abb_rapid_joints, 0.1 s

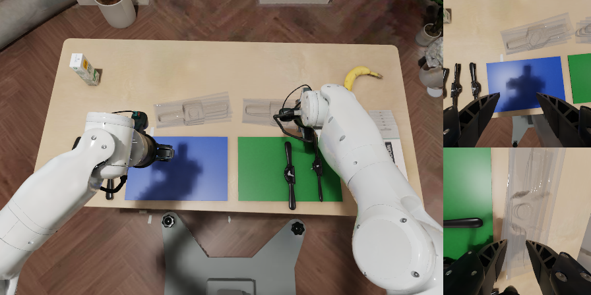R joints 0 -83 -57 -33 55 7 45, 643 -172 66, 31 1 -95, 95 9 31, 31. L joints 20 -35 -19 -96 -152 53 77, 475 232 165, 22 -4 -97, -4 -100 3, 65. Camera 293 32 854, 29 3 -96, 7 -100 -1
T_ROB_R: MoveAbsJ [-0.2,-83.1,-57.2,-32.5,54.8,7.1,44.5], vmax, fine, tool0;
T_ROB_R: g_MoveTo 30.5;
T_ROB_L: MoveAbsJ [19.7,-35.0,-18.9,-96.4,-151.9,52.7,77.2], vmax, fine, tool0;
T_ROB_L: g_MoveTo 64.7;

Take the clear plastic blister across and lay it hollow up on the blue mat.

T_ROB_R: MoveAbsJ [0.1,-83.1,-57.2,-32.7,54.8,7.2,44.4], vmax, fine, tool0;
T_ROB_R: g_MoveTo 27.4;
T_ROB_L: MoveAbsJ [16.4,-34.2,-15.6,-99.0,-148.2,57.8,70.7], vmax, fine, tool0;
T_ROB_L: g_MoveTo 64.4;
